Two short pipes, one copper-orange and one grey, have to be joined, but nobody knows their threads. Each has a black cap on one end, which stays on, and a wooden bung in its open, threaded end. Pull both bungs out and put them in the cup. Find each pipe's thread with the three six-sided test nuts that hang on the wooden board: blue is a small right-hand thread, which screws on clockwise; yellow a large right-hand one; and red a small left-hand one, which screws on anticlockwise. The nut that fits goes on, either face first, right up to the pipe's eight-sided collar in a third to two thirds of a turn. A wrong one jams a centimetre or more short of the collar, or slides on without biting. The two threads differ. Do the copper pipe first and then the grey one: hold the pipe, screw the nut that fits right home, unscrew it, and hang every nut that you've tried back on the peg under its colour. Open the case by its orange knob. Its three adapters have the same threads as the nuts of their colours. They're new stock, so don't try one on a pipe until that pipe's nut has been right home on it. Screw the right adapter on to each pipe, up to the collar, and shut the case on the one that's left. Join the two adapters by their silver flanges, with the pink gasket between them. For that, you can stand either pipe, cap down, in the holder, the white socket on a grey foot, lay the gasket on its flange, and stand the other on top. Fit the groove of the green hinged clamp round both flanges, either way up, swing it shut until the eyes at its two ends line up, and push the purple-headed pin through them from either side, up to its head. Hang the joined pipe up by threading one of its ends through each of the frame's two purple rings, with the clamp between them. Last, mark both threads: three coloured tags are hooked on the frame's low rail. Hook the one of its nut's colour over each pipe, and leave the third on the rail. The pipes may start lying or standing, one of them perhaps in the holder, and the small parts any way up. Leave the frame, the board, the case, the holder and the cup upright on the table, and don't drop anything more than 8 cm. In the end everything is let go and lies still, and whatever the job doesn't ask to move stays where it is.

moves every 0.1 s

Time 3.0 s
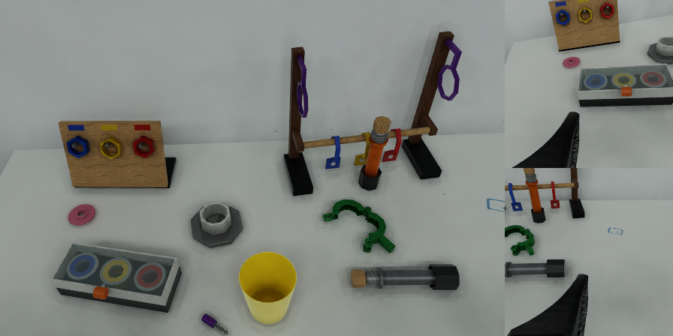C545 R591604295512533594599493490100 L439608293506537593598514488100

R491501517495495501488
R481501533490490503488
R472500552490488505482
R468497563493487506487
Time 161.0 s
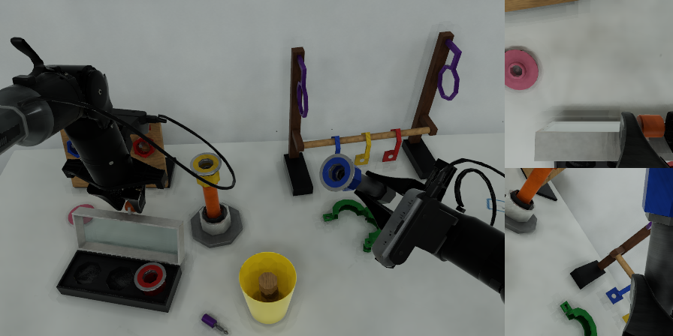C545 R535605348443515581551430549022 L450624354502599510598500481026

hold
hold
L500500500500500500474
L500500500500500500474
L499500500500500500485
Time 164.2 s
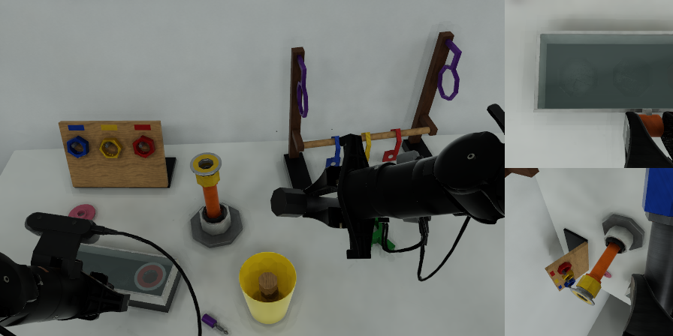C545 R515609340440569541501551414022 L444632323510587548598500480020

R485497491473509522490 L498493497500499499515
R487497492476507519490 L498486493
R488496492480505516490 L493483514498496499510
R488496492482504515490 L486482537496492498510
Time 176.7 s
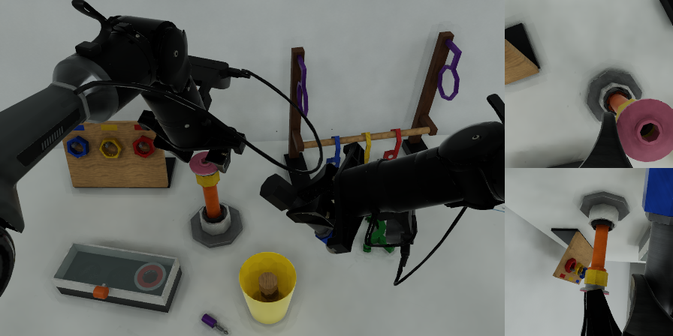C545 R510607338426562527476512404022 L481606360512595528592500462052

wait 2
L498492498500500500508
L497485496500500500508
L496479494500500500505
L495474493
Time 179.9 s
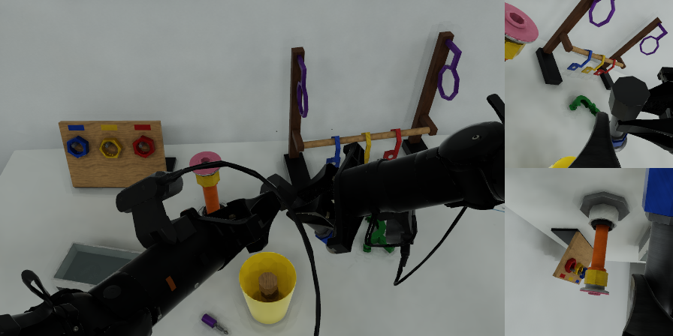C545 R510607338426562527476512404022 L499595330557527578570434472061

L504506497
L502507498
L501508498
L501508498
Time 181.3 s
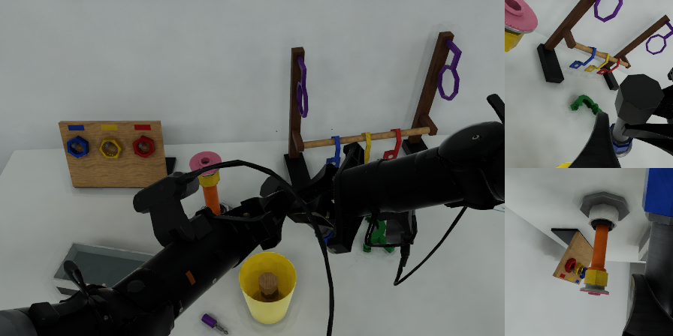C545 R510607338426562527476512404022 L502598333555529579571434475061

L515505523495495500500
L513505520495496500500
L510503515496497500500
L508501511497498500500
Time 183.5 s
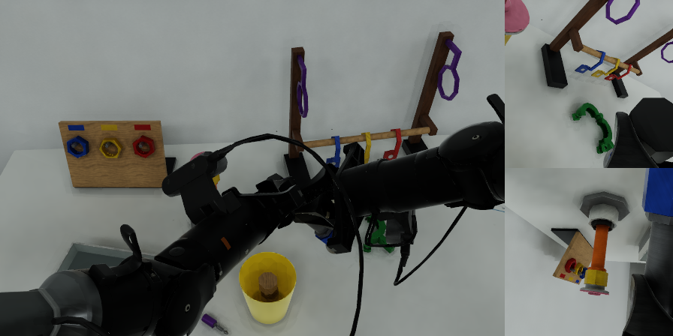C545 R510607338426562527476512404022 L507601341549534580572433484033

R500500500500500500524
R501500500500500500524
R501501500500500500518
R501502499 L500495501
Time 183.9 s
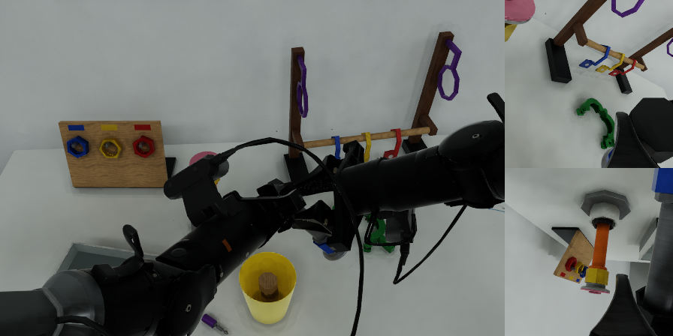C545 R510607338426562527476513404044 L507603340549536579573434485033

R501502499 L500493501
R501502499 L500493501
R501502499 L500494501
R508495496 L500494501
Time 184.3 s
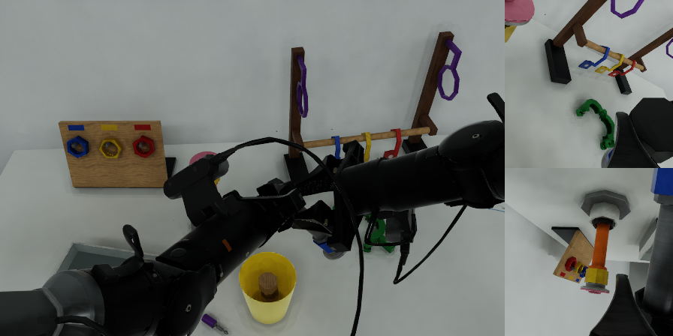C545 R510607338426562527476513404044 L507602341549536579573433485033

R516489493 L500495501
R525488490504498494500 L499497501
R530491489509495488500 L500497500
R530504492518489478500 L500498500
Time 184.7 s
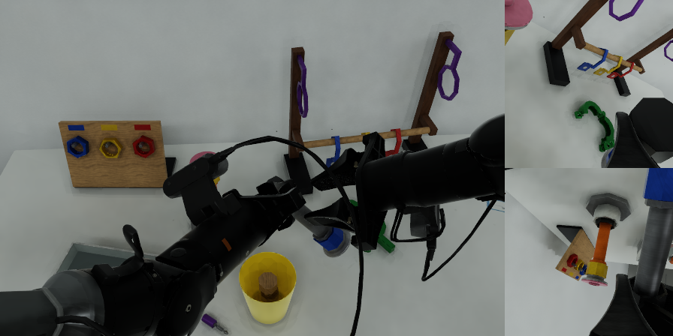C545 R517603336429565529480521404044 L507602341549535580573433484033

R528515495525485470500
R529521499531483466495
R529520503535483464495
R529517505536482465494
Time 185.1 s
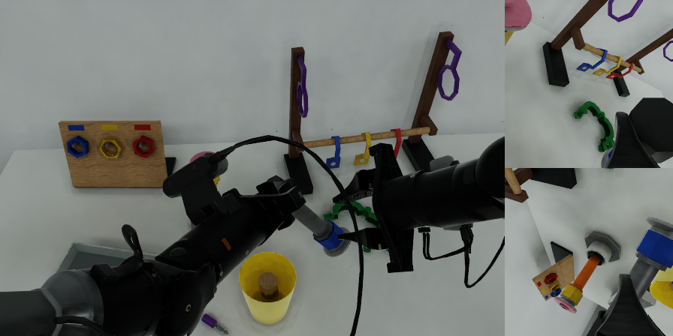C545 R527610335448576539511551415039 L507601341549535580573433484033

R529514506537481466500
R528511507538479466495
R527509508538478467500
R524507509538477467495
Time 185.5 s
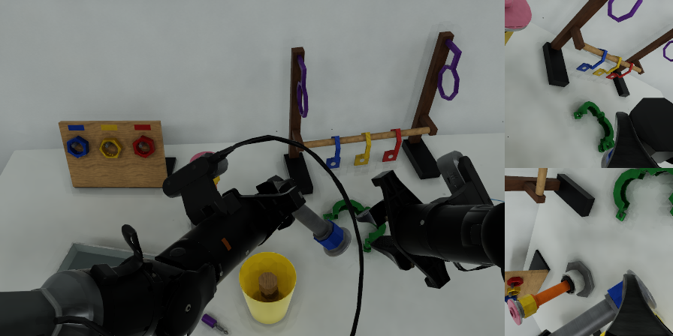C545 R537617336465574558550567445033 L507601341549535580573433484033

R522505510537475468500
R519505510536473468500
R515507509534472468500
R513513509532470467500
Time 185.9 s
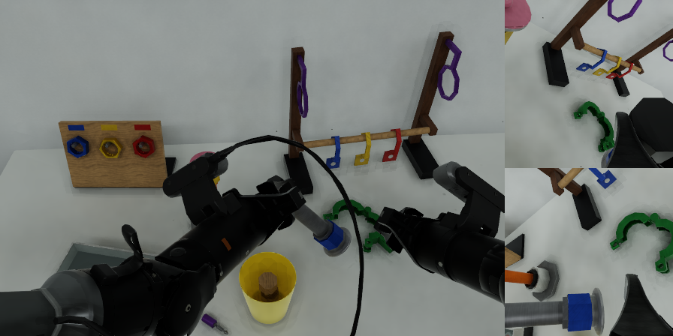C545 R545620339469561573583555489030 L507601341549535580573433484033

R512517509530469467500
R510520508527468470500
R508522507525468472500
R506523504521471478500
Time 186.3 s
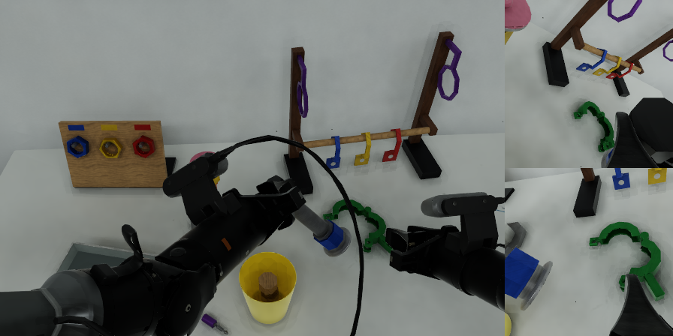C545 R550628342463551577593522530030 L507601341549535580573433484033

R504522502518475482500
R504519500514479488500
R504516500512482491500
R501508500509488495500
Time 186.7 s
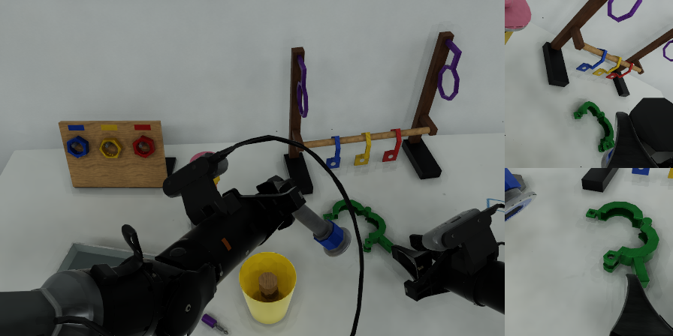C545 R553635342454548574586503552030 L507601341549535580573433484033

R497500501506493499500
R496496502504496501500
R496496502503498502500
R497496502503498502500
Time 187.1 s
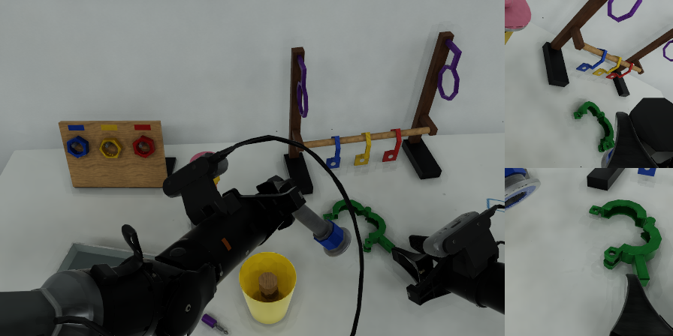C545 R553636342452547574584500555030 L507601341549535580573433484033

R497496502502498501500
R498497501
R498499500
hold
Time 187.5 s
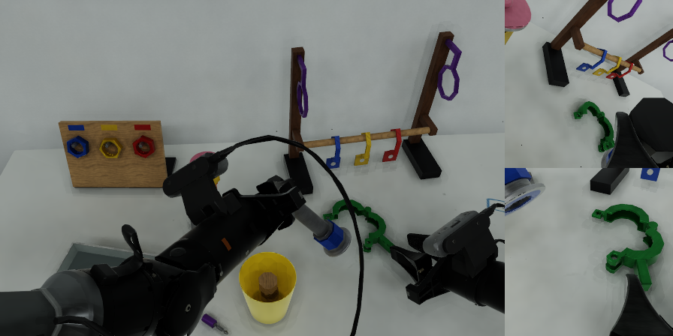C545 R552635343450545574583500556030 L507601341549535580573433484033

hold
hold
hold
R496504505
R493509509
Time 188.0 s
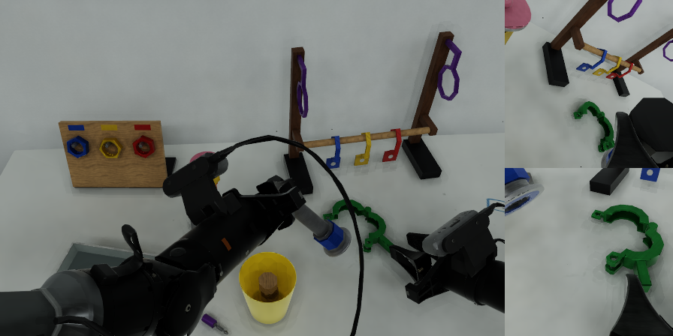C545 R552636344450545574583500556030 L507601341549535580573433484033

R491512513
R489513514501500501500
R492511512
R494508509
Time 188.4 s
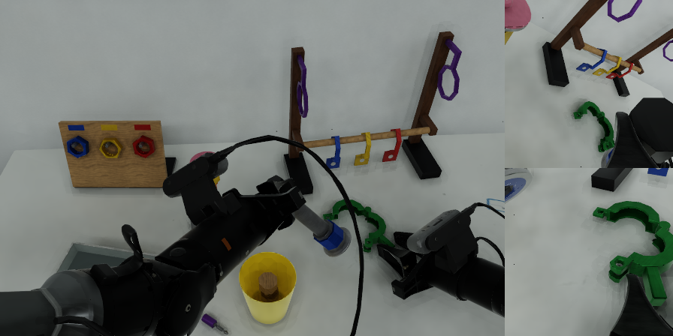C545 R549640347449545574582501557030 L507601341549535580573433484033

R496504505500500500495
R498501503500500500495
R499500502
hold
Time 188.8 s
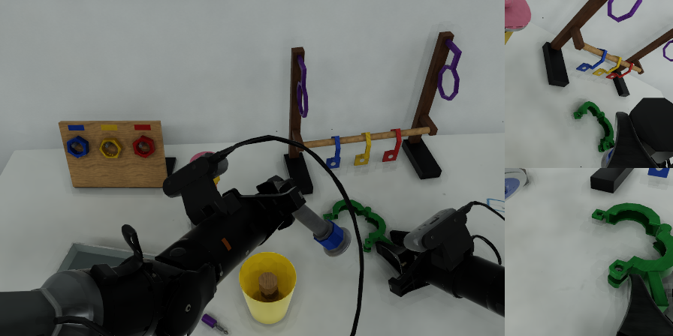C545 R548640348449544574582500557026 L507601341549535580573433484033

hold
hold
R499502500499501499493
R499502499500500499493
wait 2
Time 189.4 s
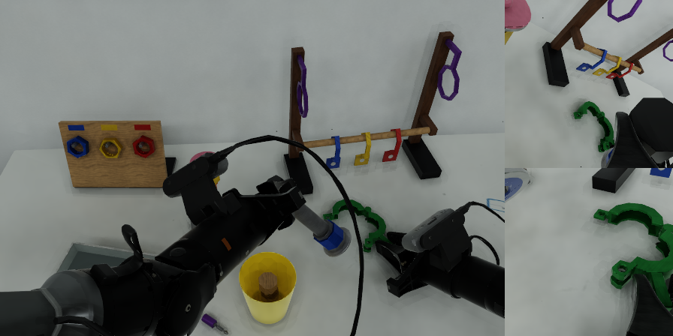C545 R548640348449544574582500557019 L507601341549535580573433484033

hold
hold
R501501500500500500480
R500500500499500500480
R500500500499500500491
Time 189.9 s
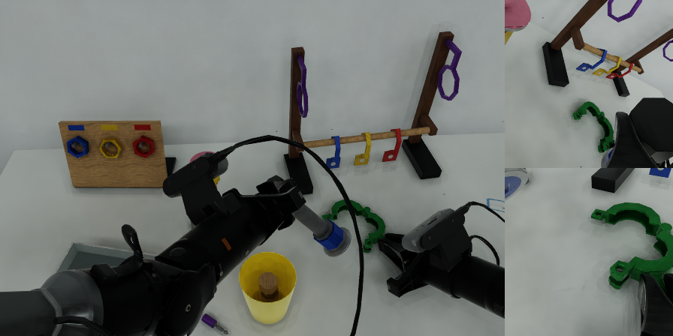C545 R548641348449544574582500557009 L507601341549535580573433484033

R501501500499500500491
R501501500500500500491
hold
R500491500 L495479499501501502490
R499482499 L489458499502501504490
R485473507501496502491 L484439497503504507490
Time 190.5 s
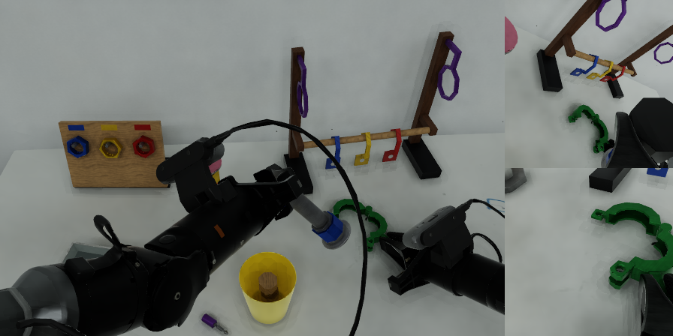C545 R548639349450546574583500556009 L506593340550534580574435481033

R470466514504491505491 L480431495503506509490
R452465522506486507491 L479430495505512514490
R441465527508483509491 L479434495506516519490
R457474518506488507491 L486458496504513515490
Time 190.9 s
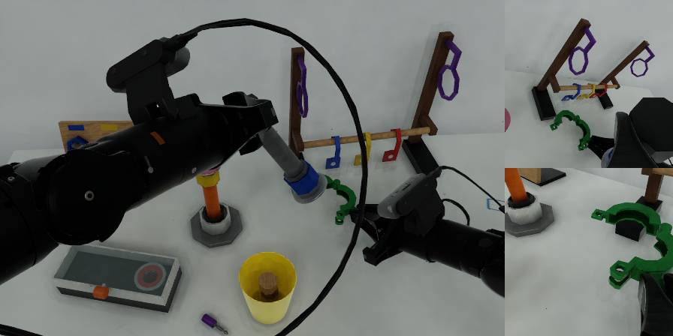C545 R537631355440539569576501565009 L500570340553534577578446470033

R456478517505488507491 L485474508507519521490
R451478519504487507491 L481482522510523528490
R445472524506486507491 L476500535512524533490
R443468523506485507491 L475518541511522532490
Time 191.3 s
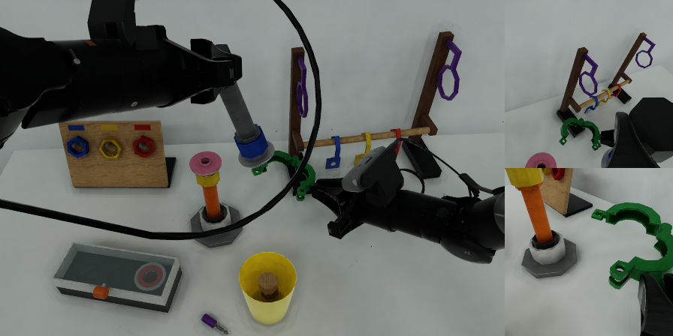C545 R519623364427530561565502576009 L491560349558541570581478446033

R450469520506487507491 L478532535506516525490
R457471518505489506491 L482534528503513520490
R465475514504491505491 L487529520501510514490
R471477512504493504491 L490524516500509510490
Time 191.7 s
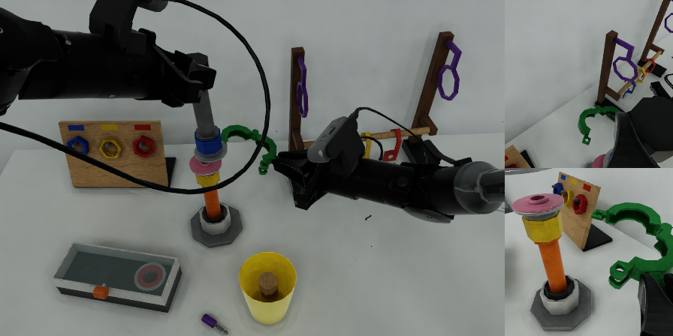C545 R505615371419522554556501583009 L483569359556551566576499436033

R478481508503495504491 L496517509499506506490
R483484506503496503491 L500511503498504502490
R489489502502497502491 L503507499497503499490
R493493500 L504506499497503499490
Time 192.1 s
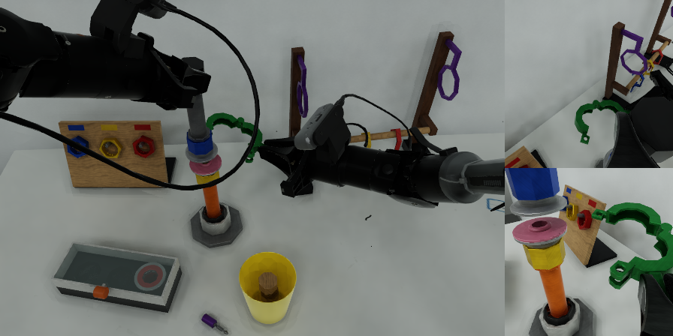C545 R501612373417520552553500585009 L482571361555552565575503434033

R496494499 L504506499497503499490
R497495498 L504506499497502499490
R497494498 L503505498498502499490
R497494498 L502503499
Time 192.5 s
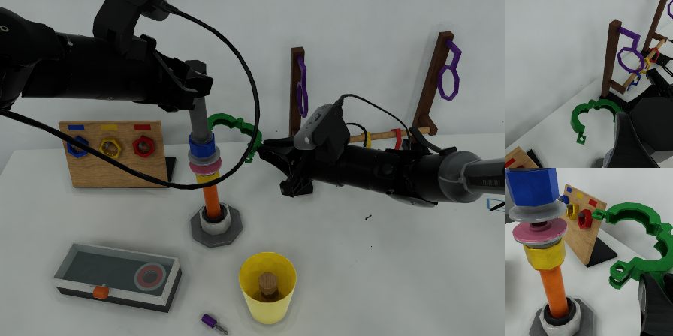C545 R501612373417520552553500585009 L482572361557553563574502432033

R497495498
R497495499
R498495499
R499496499
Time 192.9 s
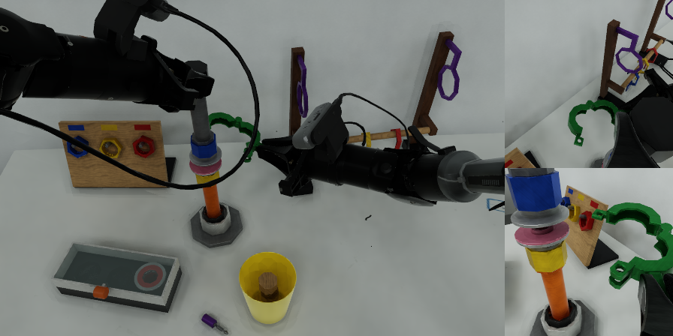C545 R500612373416520551552500585009 L483572360557553563573501432033

R499497499
R499497499
R499498499
hold
hold
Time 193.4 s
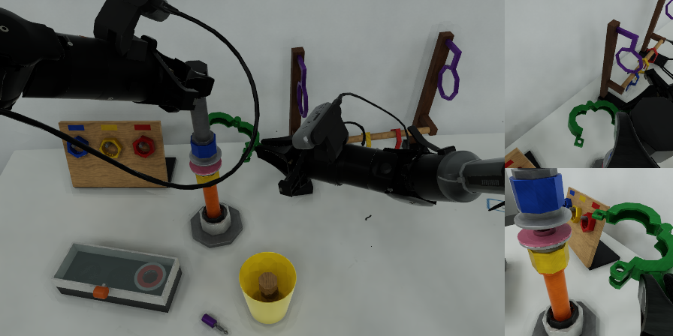C545 R500611373416519551552500585009 L483572360557553563573501432033

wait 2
L499503499
L498505499
L497506500499500499490
L497505500
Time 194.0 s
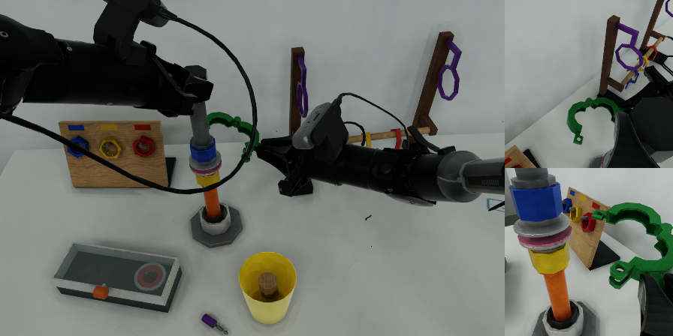C545 R500611373416519551552500585009 L482574360558553562573500432033

L498503500
L499502500
hold
hold
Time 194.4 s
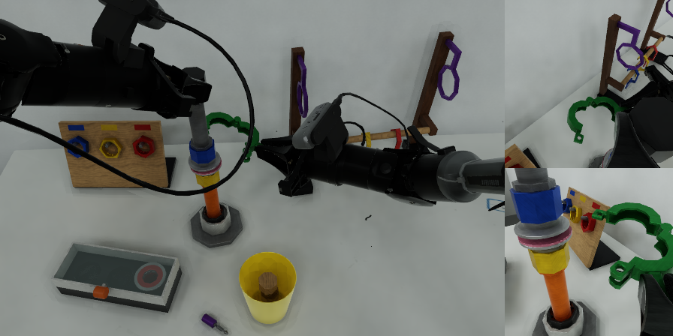C545 R500611373416519551552500585009 L482574360558553562573500432033

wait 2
L501501500
L501503500
L501504500
L501504500
L501503501
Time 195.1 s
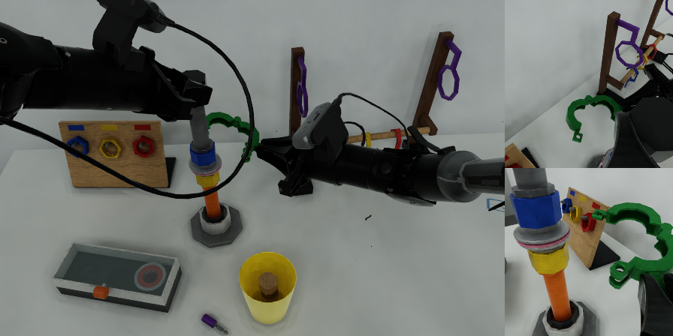C545 R500611373416519551552500585009 L482575360558553562573499432033

L501504502
L501503501
L501502501
L501502501
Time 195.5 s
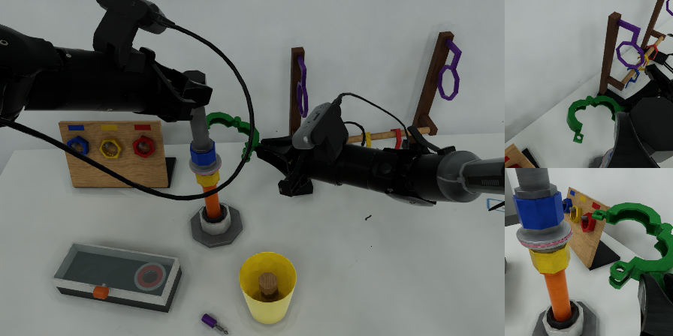C545 R500611373416519551552500585009 L482575360558553562573500432033

L501502501
L501502500
L501502500
L500502500
hold
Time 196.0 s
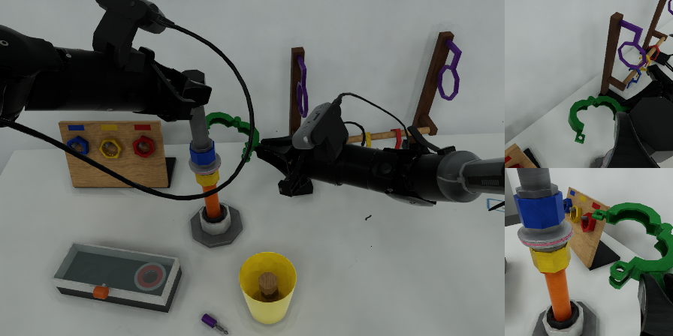C545 R500611373416519551552500585009 L481575361558552563573500432033

hold
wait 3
R502489491495503494491 L501501500500500500514
R504479482490506488491 L501501500500500500509
R500483472487511483491 L501501500500500500522
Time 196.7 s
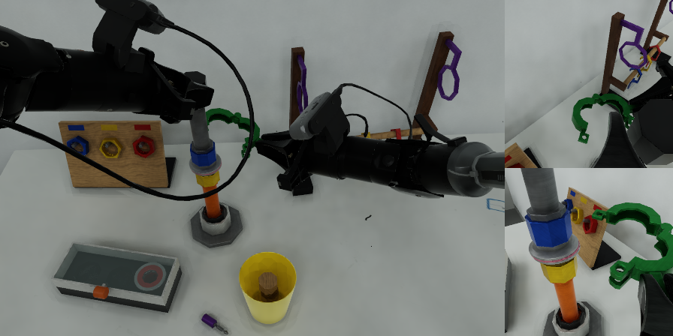C545 R500607371418524552554501584009 L481575361558552563574500433043

R496493468486514480491 L501501499500500500515
R492506471489511485491 L495496494500500500508
R492511477493507491491 L490491489
R493511483497504495491 L483486483
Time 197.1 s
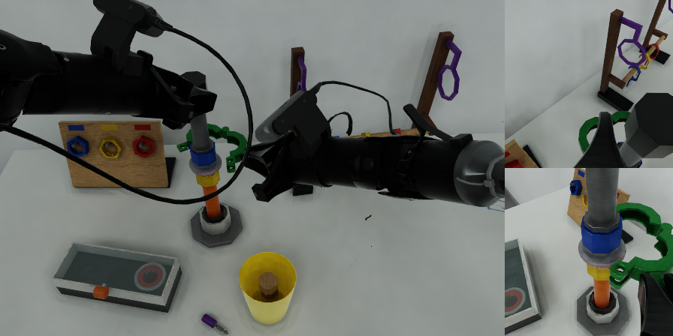C545 R495603359428542555561501579009 L480575359558553563574499433057

R495509487498503497491 L479483479500501501500
R497507491499503498491 L467506490499506505474
R498506492499502498491 L456529503497510510474
R501505496499502498491 L458547518497513510462
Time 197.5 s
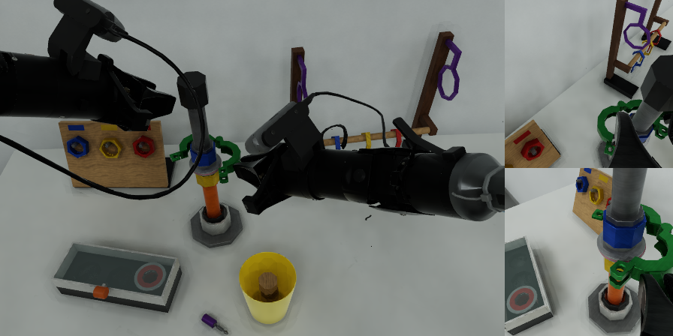C545 R493604355428542555562502579009 L469578357558557559570502429025

R503505499499502497491 L466554530496513507474
R504505501500502497491 L478550532498513503482
R504506502499502497491 L486544530500512501495
R504506502499502498491 L493536523501511499500
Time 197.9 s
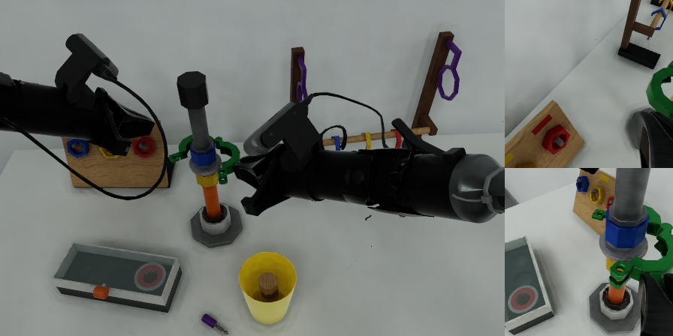C545 R493604355429543556562501578009 L461597368562561549561502421000

R504506502 L497529519501510498500
R503505501 L500520512501509498500
R502504501 L501514508501508497500
R501503500 L501506504501505498500
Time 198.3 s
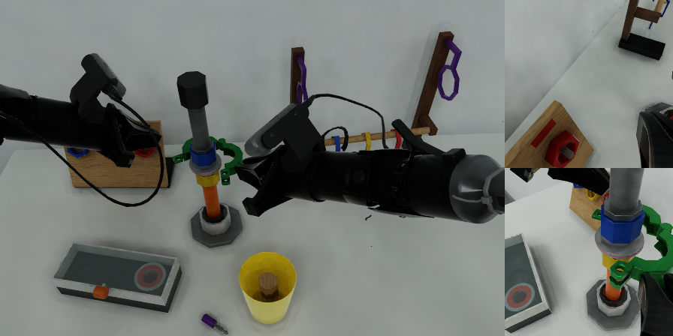C545 R494605355430544557563501577009 L461606372567560544554501416000

L500500502501503498500
L499496500
L499495500
L499495500
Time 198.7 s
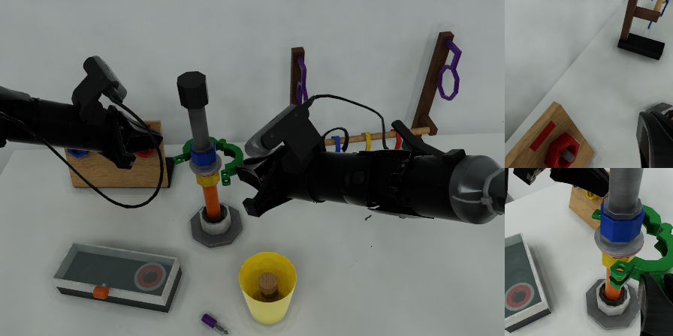C545 R494605355430544557563501577010 L461606372568560543553501415000

L499495500
L499496500
L499498500
hold
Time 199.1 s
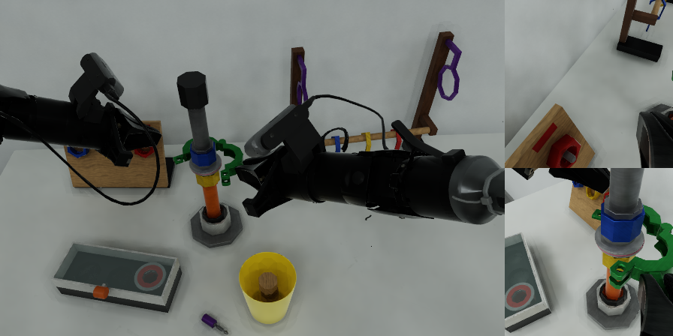C545 R494605355430544557563501577010 L461605372568559543552501415000

hold
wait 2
R498500499501500499491
R496499498
R494499497
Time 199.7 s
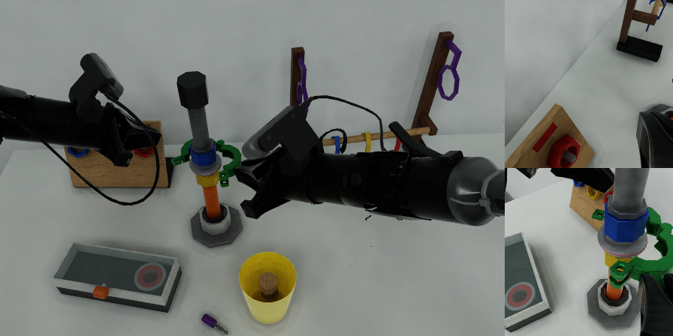C545 R493605354431544557563500577010 L461605372569559543552501415000

R493499497501500500491
R493498499
R493498500
R494499501
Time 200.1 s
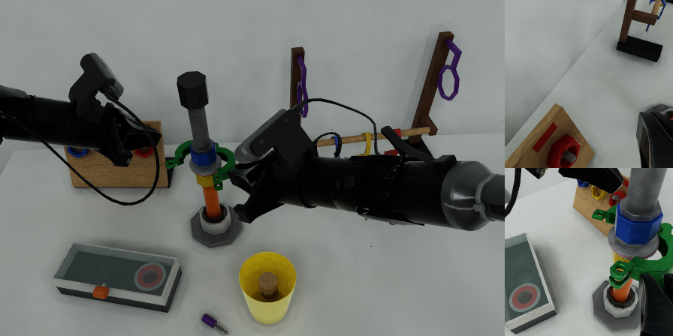C545 R491605353431544557563499578010 L461605372569559543552501415000

R493498502
R492498502
R492499502
R492499502
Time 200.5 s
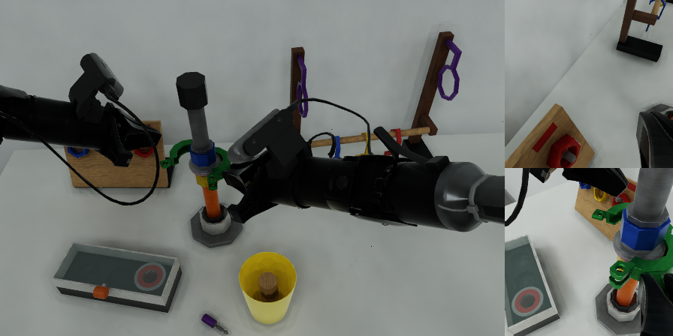C545 R489605353431544557563499577010 L461605372569559543552501415000

R491499502
R493499502
R495499502
R497500502
